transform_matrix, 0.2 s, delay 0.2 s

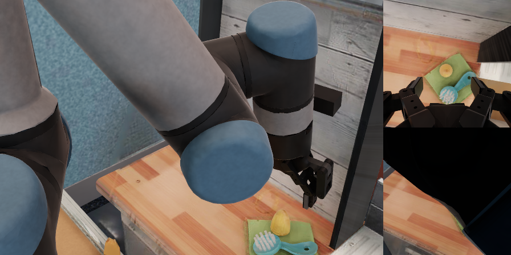R 400 -50 103, 24 4 -97, 18 -98 0, 74. Camera -38 -342 538, 55 64 -54, 76 -65 0
matrix: 0.955 0.177 0.239 0.400 0.171 -0.984 0.045 -0.050 0.244 -0.002 -0.970 0.103; gripper: 0.074

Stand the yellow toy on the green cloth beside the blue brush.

matrix: 0.954 0.178 0.240 0.394 0.172 -0.984 0.045 -0.050 0.244 -0.002 -0.970 0.126; gripper: 0.085
